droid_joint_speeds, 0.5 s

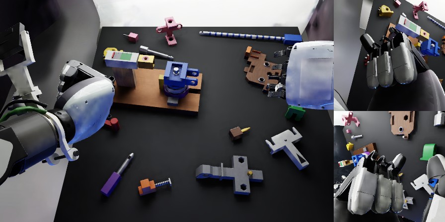R joints -35 -45 52 -60 21 -62, 431 -199 81, 15 -7 -99, -38 -92 1, 37, tips 40 103 68, 43 40 74, 23 74 4, 38 72 -9, 49 71 -26. L joints 46 -48 43 127 26 27, 445 237 103, 49 62 -61, 47 -78 -41, 48, tips 33 -109 76, 34 -35 78, 17 -76 7, 31 -76 -4, 42 -80 -24. Camera 138 46 463, 56 0 -83, -4 -100 -3

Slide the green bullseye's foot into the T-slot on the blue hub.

[-0.15, -0.08, 0.08, 0.29, 0.10, -0.30, 0.65, 0.000, 0.000, 0.000, 0.000, 0.000, 0.000, 0.000, 0.000, 0.000, 0.000, 0.000, 0.000, 0.000, 0.000, 0.000, 0.00, 0.00, 0.00, 0.00, 0.00, 0.00, 0.42, 0.000, 0.000, 0.000, 0.000, 0.000, 0.000, 0.000, 0.000, 0.000, 0.000, 0.000, 0.000, 0.000, 0.000, 0.000]
